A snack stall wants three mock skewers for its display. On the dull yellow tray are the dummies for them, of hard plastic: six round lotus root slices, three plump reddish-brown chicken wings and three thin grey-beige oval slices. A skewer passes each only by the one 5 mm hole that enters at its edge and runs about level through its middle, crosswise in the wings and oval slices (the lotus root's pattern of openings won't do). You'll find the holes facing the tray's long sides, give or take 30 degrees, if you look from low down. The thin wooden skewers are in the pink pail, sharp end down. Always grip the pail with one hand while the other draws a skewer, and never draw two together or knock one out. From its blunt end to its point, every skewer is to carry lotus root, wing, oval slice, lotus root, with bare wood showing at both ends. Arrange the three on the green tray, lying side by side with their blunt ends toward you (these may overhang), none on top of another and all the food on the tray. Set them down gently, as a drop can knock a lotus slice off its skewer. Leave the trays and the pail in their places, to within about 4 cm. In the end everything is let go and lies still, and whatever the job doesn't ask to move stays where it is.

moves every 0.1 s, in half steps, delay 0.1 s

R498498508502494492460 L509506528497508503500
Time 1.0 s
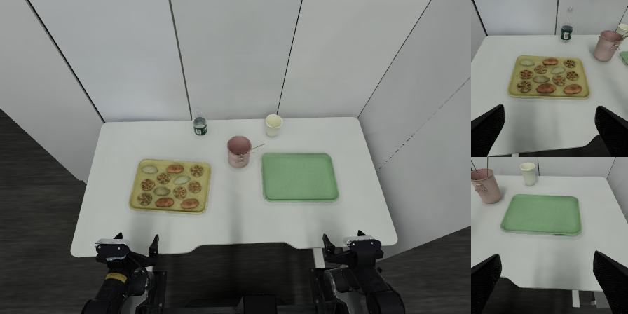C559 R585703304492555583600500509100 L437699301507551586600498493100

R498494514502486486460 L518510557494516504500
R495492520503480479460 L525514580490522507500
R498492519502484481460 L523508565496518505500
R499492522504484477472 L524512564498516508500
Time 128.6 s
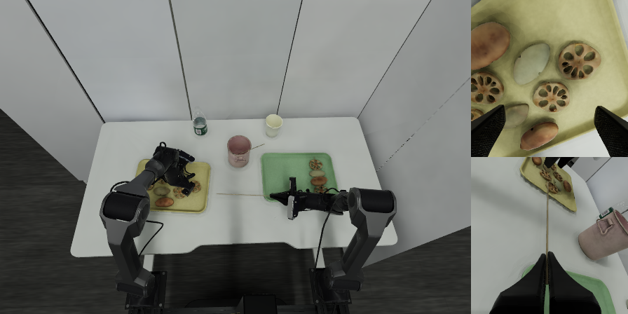C559 R540740349414541530500440580001 L452744359500600498583499445099

R497502492
R497502492
R497502492
R496502494
R498502495
hold
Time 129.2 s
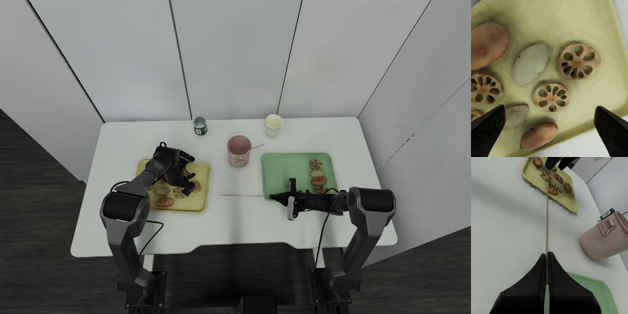C559 R540740348413540529500441580001 L452744359500600498583499445099

hold
hold
hold
hold
L500518500500502500469
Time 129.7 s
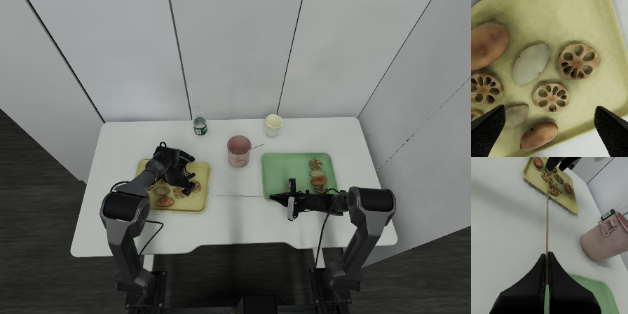C559 R540740348413540529500441581001 L452744359500600498583499445099

L501532498500502500469
L501540498500502500482
L500538500
L501532503
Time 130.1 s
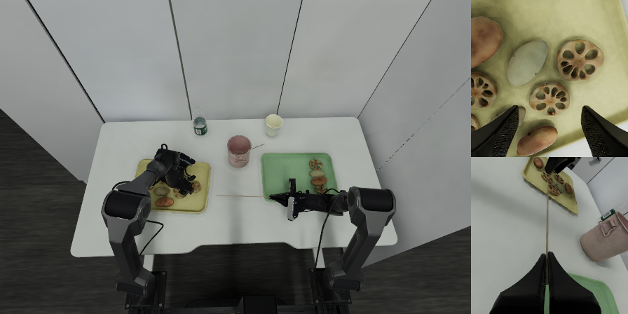C559 R540740348413540529500441581001 L452749358499600496583499444069

L501526503
L501520503
L499518502
L497518501
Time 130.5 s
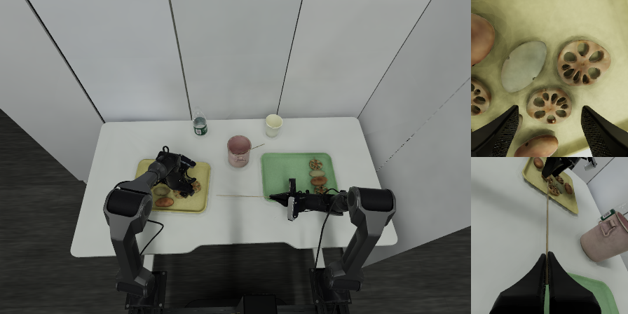C559 R540740348413540529500441581001 L452752358500600497583499444069

L498522499
L498520499
L497514501
L497508503
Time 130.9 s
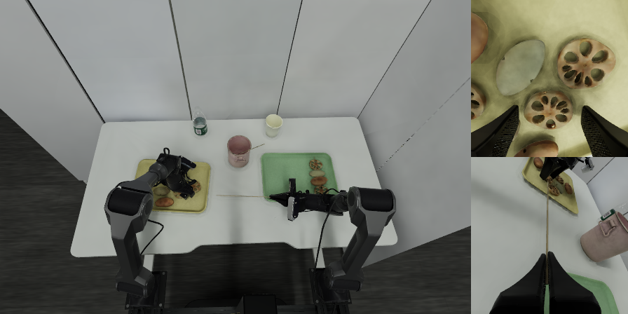C559 R540740348413540529500441581001 L452754358500600497583499444069

L498506504
L497506503
L497506503
L497504501
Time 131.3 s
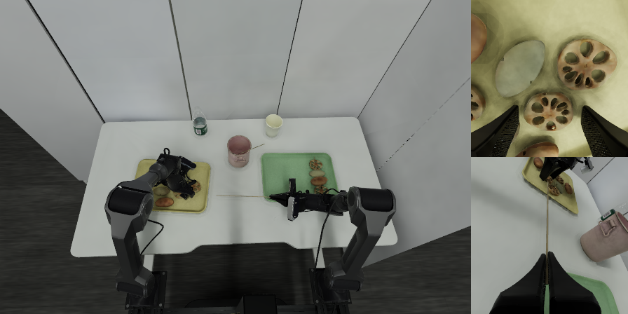C559 R540740348413540529500441581001 L452755358500600497583499444069

hold
hold
hold
L500500500500500500495
L500500500500500500495
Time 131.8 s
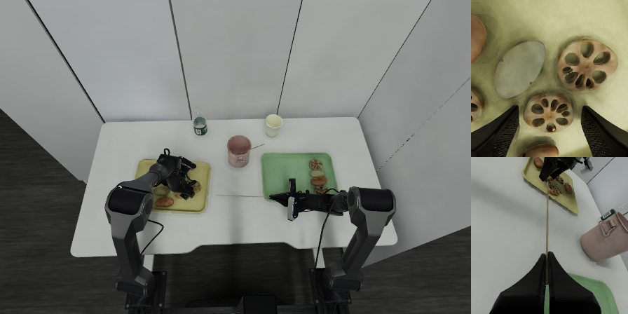C559 R540740348413540529500441581001 L452755358500600497583499444067

L500500500500500500495
L500500500500500500495
L500500500500502500495
L500500500500502500495
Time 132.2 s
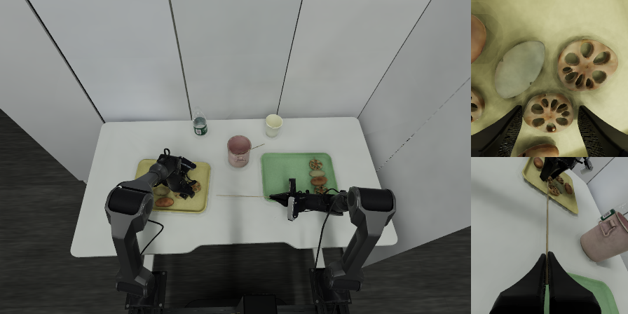C559 R540740348413540529500441581001 L452755358500600497583499444060

L500500500500500500495
L500500500500500500495
L500500500500500500495
L500500500500500500495
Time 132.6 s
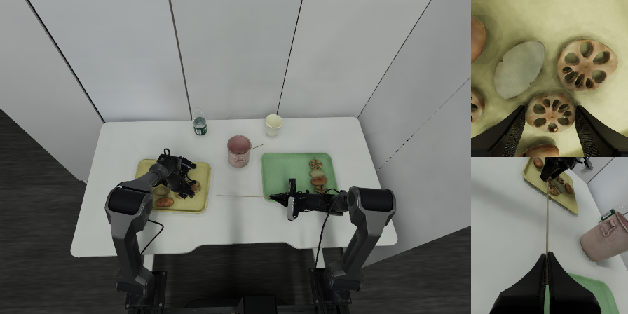C559 R540740348413540529500441581001 L452755358500600497582499443054

L500500500500500500495
L500500500500500500495
L502462501500502500508
L503424499
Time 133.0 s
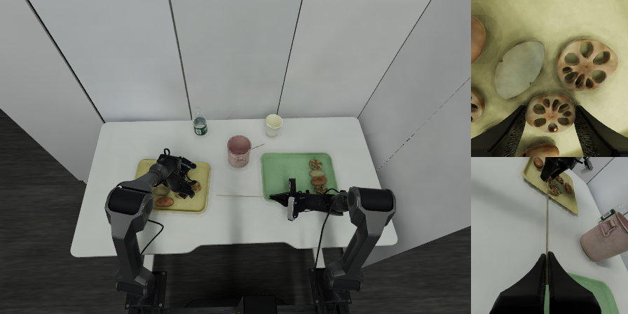C559 R540740348413540529500441581001 L452755358500600497582499443054

L518416499503520497500
L533426500508536497500
L544448496508548497500
L547460493508550497500
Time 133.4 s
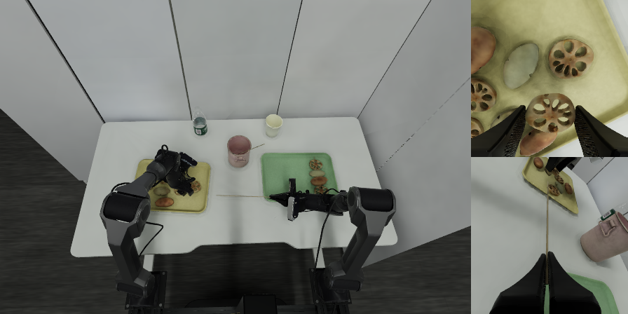C559 R540740348413540529500441581001 L455745357500600499573499432054

L542464495508552497500
L539464496508552497500
L533470495508552497500
L529472494507552499500
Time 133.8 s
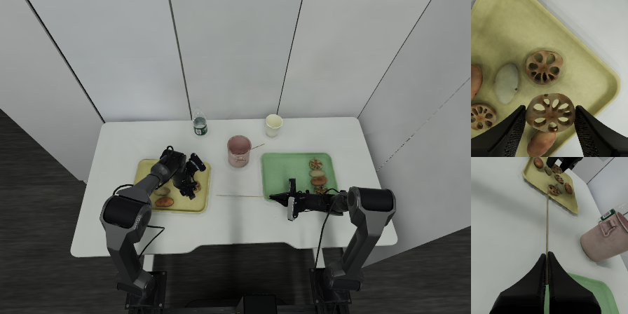C559 R540740348413540529500441581001 L460742357502600502551501414054

L525478494507552499500
L523484493504552500500
L522492490504552500500
L521498488503552499500
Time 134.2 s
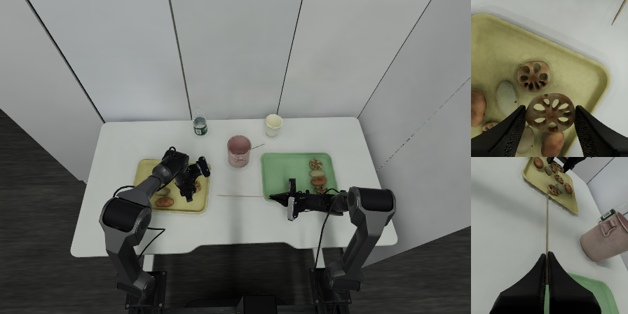C559 R540740348413540529500441581001 L463740356502600503525503403054

L524504487503552499500
L526506487504552500500
L528510486504552500500
L530512483503552499500
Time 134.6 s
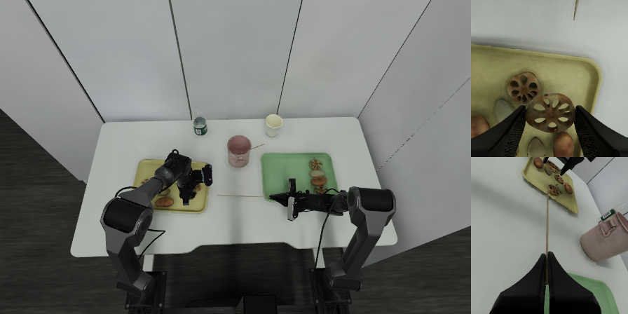C559 R540740348413540529500441581001 L465742353503600503496503400054

L523506488503536499500
L525504489501524498500
L526502492498514499500
L527502493496512498500
